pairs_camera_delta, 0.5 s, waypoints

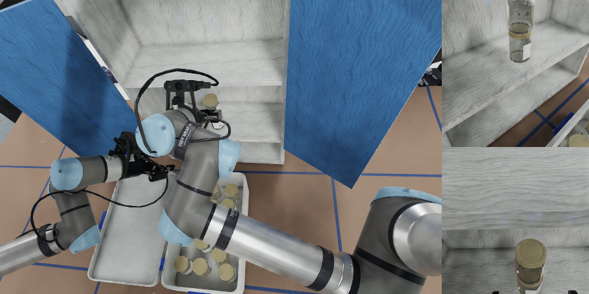R -54 -103 775, 22 -27 94, 97 3 -22, 72. L -178 44 860, 65 -7 75, 64 58 -50, 71. Camera 923, -18 -52 -84

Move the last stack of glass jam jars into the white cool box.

R: position x=+3 y=-4 z=-1 rotation rx=+0.3 ry=+0.3 rz=+0.4 grip=-1 | L: position x=-2 y=-5 z=+2 rotation rx=-0.2 ry=-0.7 rz=-0.9 grip=+1
